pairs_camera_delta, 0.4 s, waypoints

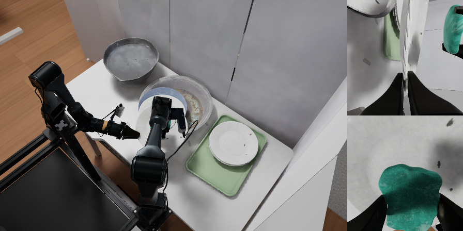R -54 36 1150, -7 32 95, 11 94 -31, 57. L -159 84 1190, 94 26 21, 30 -38 -87, 5. Camera 1198, 0 -55 -83

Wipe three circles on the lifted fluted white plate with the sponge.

R: position x=+1 y=-5 z=+0 rotation rx=+0.8 ry=+0.4 rz=-1.0 grip=-17 | L: position x=+0 y=-2 z=-2 rotation rx=+0.4 ry=+0.8 rz=-0.1 grip=-5
